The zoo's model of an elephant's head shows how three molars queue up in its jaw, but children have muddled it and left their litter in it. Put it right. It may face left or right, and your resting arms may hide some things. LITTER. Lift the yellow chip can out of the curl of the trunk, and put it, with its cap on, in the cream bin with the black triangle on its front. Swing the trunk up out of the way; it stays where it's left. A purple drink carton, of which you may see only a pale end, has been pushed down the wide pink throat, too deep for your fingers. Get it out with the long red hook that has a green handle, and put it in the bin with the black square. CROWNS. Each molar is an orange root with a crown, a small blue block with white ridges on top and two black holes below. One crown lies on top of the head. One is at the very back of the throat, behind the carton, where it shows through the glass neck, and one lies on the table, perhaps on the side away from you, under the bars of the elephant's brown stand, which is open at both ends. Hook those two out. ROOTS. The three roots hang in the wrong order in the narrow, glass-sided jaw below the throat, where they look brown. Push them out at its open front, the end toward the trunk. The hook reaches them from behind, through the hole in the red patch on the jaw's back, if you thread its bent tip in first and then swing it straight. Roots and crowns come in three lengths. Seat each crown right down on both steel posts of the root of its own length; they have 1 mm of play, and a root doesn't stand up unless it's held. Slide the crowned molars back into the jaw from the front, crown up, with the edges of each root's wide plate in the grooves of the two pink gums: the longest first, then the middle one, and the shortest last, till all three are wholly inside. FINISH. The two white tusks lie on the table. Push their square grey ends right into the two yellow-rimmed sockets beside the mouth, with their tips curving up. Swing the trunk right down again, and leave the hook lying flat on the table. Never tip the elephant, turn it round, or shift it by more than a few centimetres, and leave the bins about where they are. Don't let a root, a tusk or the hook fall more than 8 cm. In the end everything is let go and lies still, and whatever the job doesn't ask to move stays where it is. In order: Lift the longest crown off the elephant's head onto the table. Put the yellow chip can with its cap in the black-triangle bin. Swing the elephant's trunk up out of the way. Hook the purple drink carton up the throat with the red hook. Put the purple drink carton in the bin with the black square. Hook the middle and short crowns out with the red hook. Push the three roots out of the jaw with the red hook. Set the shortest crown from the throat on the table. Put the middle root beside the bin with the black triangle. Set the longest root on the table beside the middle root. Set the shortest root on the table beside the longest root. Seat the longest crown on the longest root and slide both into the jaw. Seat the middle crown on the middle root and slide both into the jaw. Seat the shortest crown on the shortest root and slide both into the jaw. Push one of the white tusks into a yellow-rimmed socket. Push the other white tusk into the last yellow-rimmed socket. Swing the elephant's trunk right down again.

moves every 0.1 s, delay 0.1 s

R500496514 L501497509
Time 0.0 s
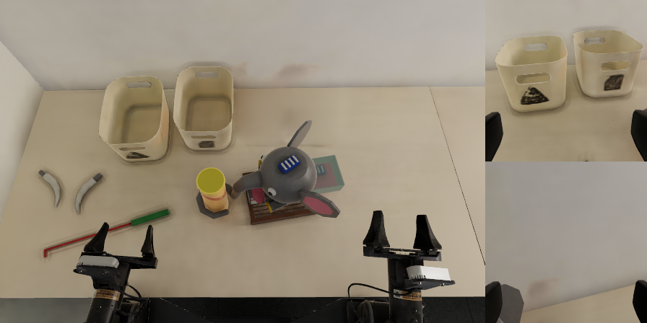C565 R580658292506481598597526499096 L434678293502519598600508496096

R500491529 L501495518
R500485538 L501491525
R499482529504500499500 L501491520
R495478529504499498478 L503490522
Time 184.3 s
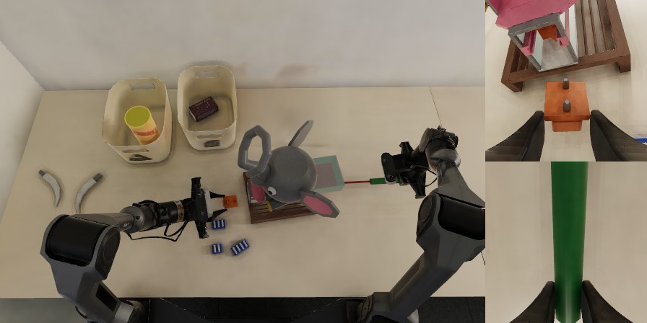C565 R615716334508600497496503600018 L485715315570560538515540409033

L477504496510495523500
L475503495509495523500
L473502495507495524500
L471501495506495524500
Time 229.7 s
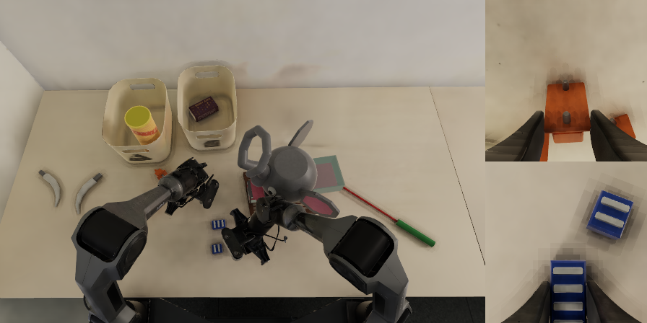C565 R496727288466591476448503585025 L450720324464592517460502408033

R505459498498512505500 L509474478512497491500
R507461495497515506500 L512484475516496487500
R510465495495518507500 L511496476518495483500
R509466496495520508500 L512500482519495481500
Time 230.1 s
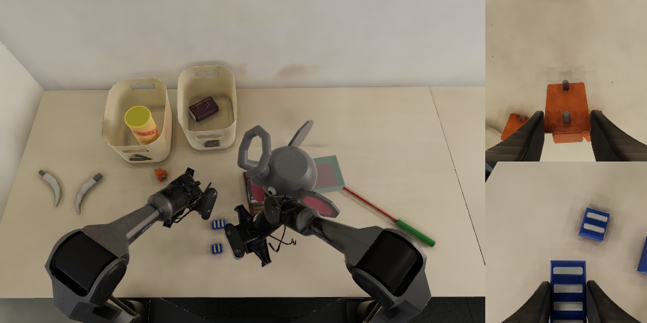C565 R497715287458589481459500591025 L451714316470592526464515408033

R507465498496521509500 L511500488518495478500
R507465500497522509500 L511499491516495477500
R504476502498515507500 L512498494514495476500
R502486504499509504500 L512497496513495475500
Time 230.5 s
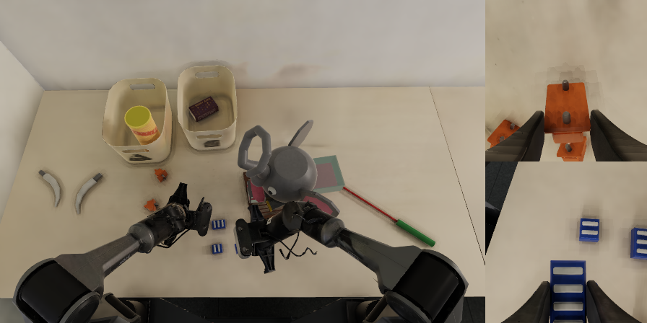C565 R499705284448584486479503598025 L454716310488590541474537411033

R501494504500504502500 L513496497511495474500
R501496504 L514495497510496474500
R500496504 L516494497508497473500
R500496505 L517493497506497473500
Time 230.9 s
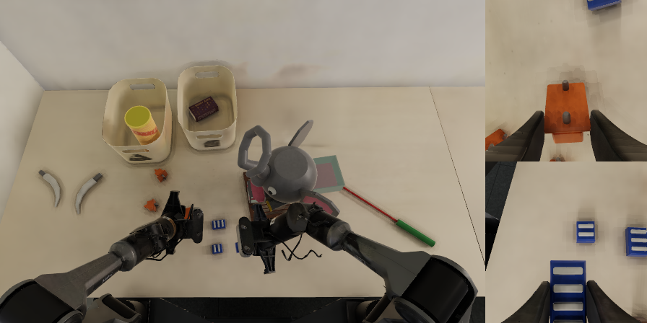C565 R500703284446583488483503598025 L456717307508586550491550414033

R500497504 L519491495504499472500
R500498503 L521490494502499472500
R499498501 L523489490499501472500
R499499501 L523489488497502473500
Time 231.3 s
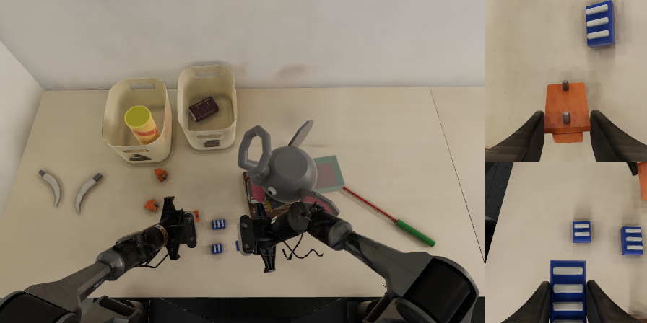C565 R500703285445583489484503599025 L462717303533579551510551415033

L523488484495503473500
L524489481493504474500
L523490478490505476500
L522490476488506477500
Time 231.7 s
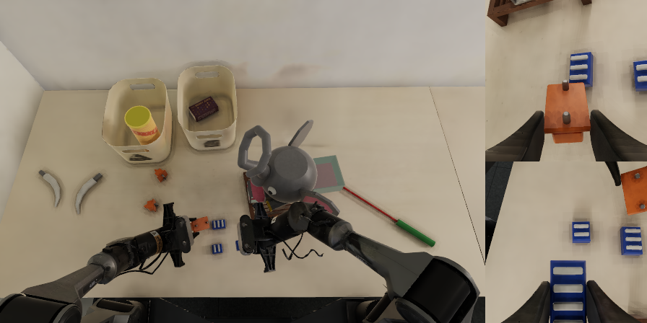C565 R500703285445583489485503599025 L468714298553572545518542411033

L521490474486507478500
L520489472485507479500
L518488472484507480500
L516489475485507482500
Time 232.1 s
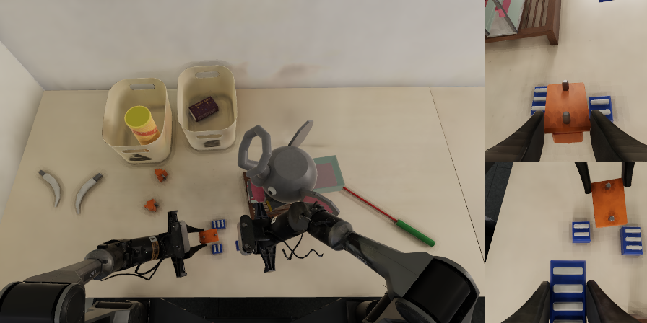C565 R500703285445583489485503599025 L473712289570564530519523405033

L513490481488505486500
L513492489493503490500
L513494495496501493500
L513495498498500495500
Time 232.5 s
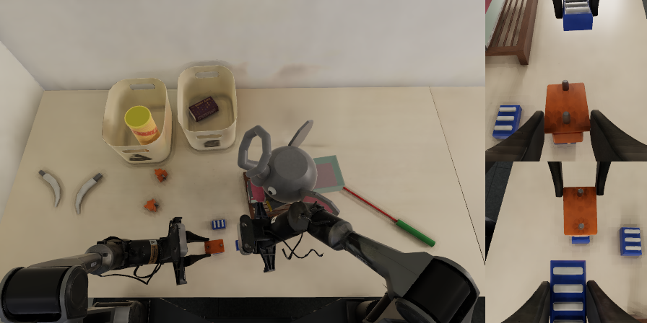C565 R500703285445583489485503599025 L477710283579558518516509402033

L513495499498500496500
L512496500499500496500
L512497500498499496500
L511497501499499497500
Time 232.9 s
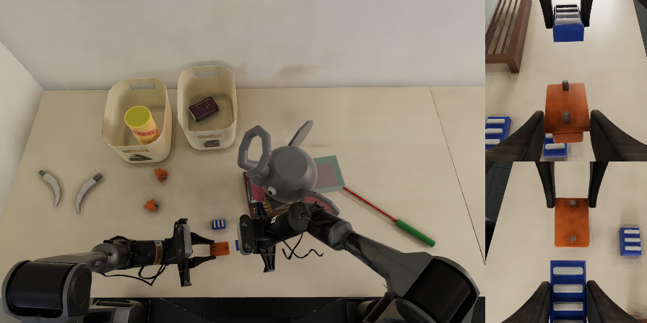C565 R500702285445583489485503599025 L480710282581557515515506401033

L509496502500499497500
L506496502
L503497503
L502497503500499498490
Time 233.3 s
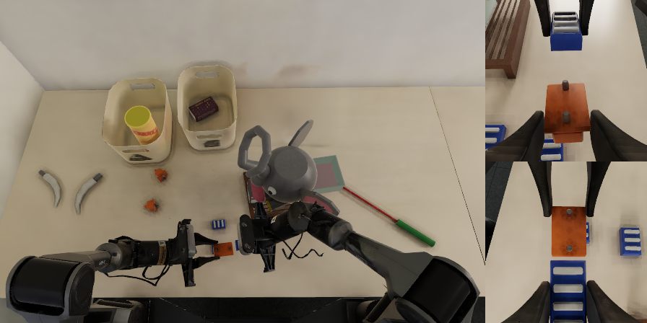C565 R500702285445583489485503599025 L483710282581556515515505401033

L502497502500500498504
L502497503
L502497503
L502497503
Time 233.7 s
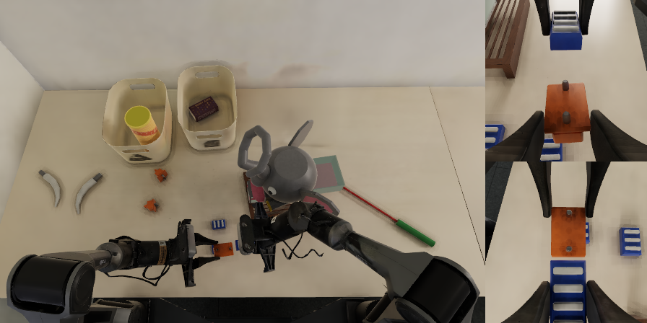C565 R500702285445583489485503599025 L483710282582556515515504401033

L501497503
L501498503501499499490
L500499502
L500499501501500500504
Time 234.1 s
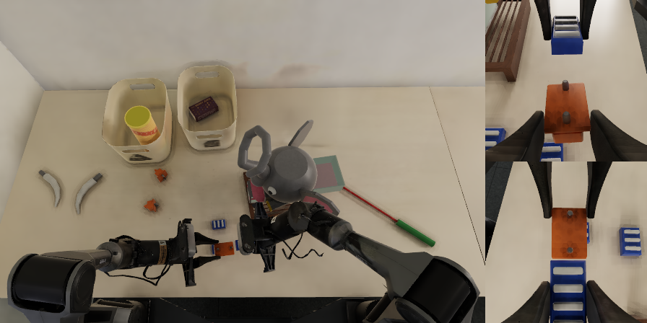C565 R500702285445583489485503599025 L483709282582555515515505401033

hold
hold
R491501499
R482502499
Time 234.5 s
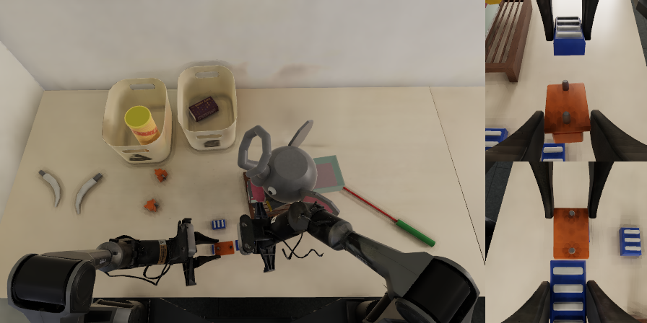C565 R500702286445583489485503599025 L483709282582555516516505401033

R484502499
R484503499
R485504498
R484504498
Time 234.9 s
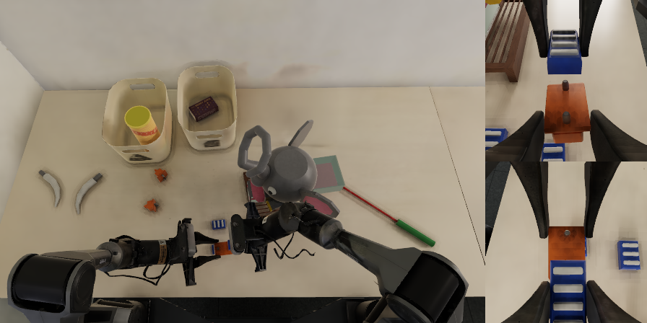C565 R494703286444582489485503599025 L483709282582555516516505401033

R489503499
R491503499
R493503499
R492503499
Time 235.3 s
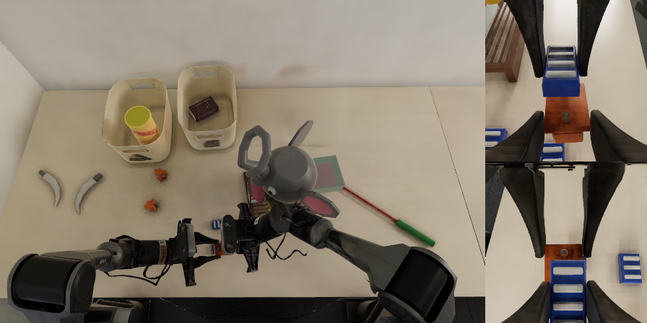C565 R490704285444582489486503599025 L483709282582555515515505401033

R493503499
R495505499
R496507499
R497507499
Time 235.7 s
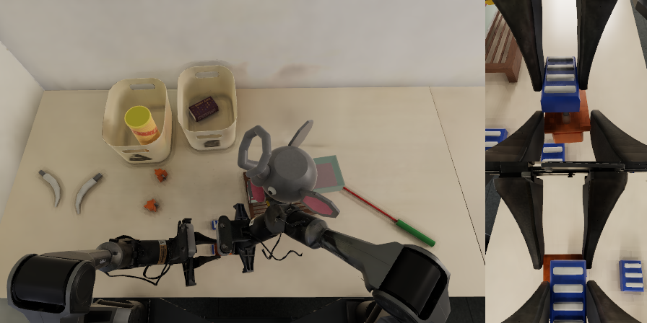C565 R488704285444582489486503599025 L483709282582555516515505401033

R498505499
R499504499
R499504499
R499504499
